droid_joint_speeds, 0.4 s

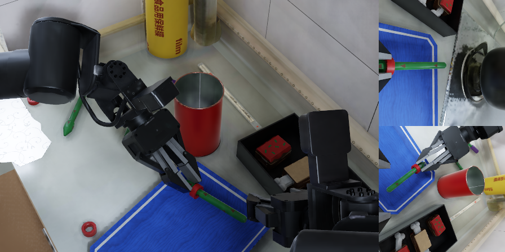R joints -37 -59 31 -126 -52 61 38, 401 -128 203, 14 70 -70, 94 -33 -13, 53. L joints -4 36 -27 -126 6 45 -44, 367 41 75, 24 -75 -61, -95 -31 0, 17. Camera 90 -409 829, 35 55 -76, 85 -53 0

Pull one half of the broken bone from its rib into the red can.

[0.47, 0.60, -0.55, 0.07, -0.62, 0.43, -1.48, 0.50, -0.22, 0.00, -0.24, 0.16, -0.11, 0.17, -0.04, 1.00]
